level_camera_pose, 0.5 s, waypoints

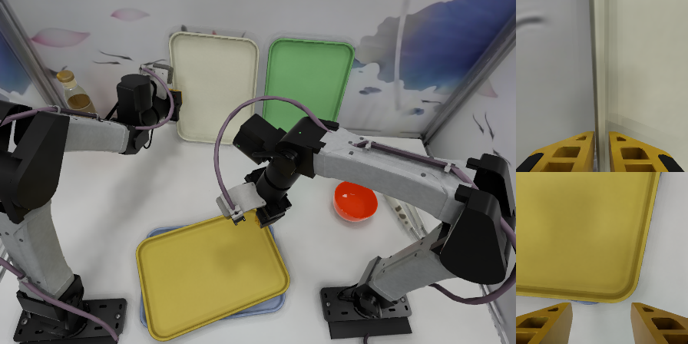R 41 569 296, -26 96 -2, -51 -12 85, 38. L -183 551 632, 25 28 93, 97 -6 -24, 8. Camera 707, 7 82 57, 100 -9 0
R510642324474596498449488585038 L454638408525528593597494476008

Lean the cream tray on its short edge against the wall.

L452639411522527594597494478000
